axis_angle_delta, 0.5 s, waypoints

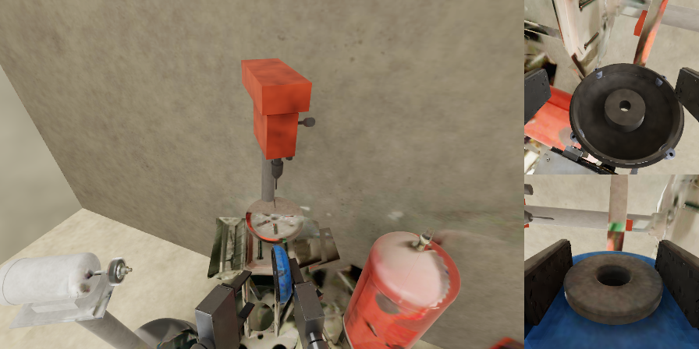R 473 -92 1050, 98 18 -2, -1 -8 -100, 61. L 415 36 1042, 85 -43 -30, 37 7 93, 94. Base. Camera 56 -2 1692, 81 0 -59, 0 -100 0

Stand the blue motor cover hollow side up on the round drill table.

right position: 0.0 0.1 0.0; rotation: 0.99 0.13 -0.01 3.0; gripper: 4.5
left position: 0.0 0.0 0.0; rotation: -0.21 -0.90 -0.38 0.1
base: 0.0 0.0 0.0
